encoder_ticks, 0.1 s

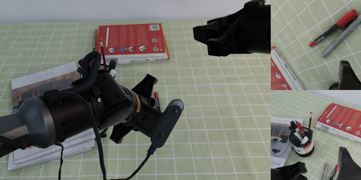R joints 27 69 -67 23 30 -22, 328 -72 327, 68 55 -48, 59 -80 -10, 25. L joints -48 91 -64 16 37 67, 296 31 130, 45 -26 -85, -68 51 -52, 22. Camera 21 32 558, 62 3 -78, 2 -100 -3
2359,2836,1281,2315,2388,1799,25,1506,3089,1317,2229,2469,2812,22

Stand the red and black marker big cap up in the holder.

2360,2835,1280,2313,2390,1800,25,1474,3178,1256,2287,2484,2884,22
